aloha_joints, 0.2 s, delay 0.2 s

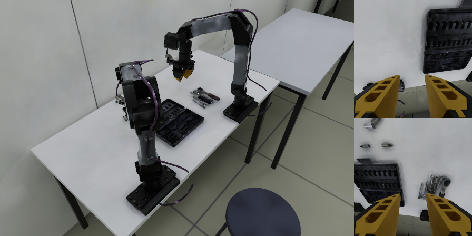R joints 20 95 75 -69 -7 21, 274 -189 128, -1 12 -99, -2 -99 -12, 44. L joints -32 82 65 -73 7 -30, 189 168 140, -6 -11 -99, -3 -99 11, 44. Camera -422 658 854, 48 -56 -67, -75 -66 0
[-0.550, 1.424, 1.131, -1.267, 0.123, -0.521, 0.47, 0.350, 1.652, 1.306, -1.196, -0.119, 0.368, 0.47]

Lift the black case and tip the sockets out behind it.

[-0.381, 1.283, 1.129, -1.349, -0.024, -0.376, 0.52, 0.181, 1.528, 1.322, -1.297, 0.017, 0.185, 0.53]
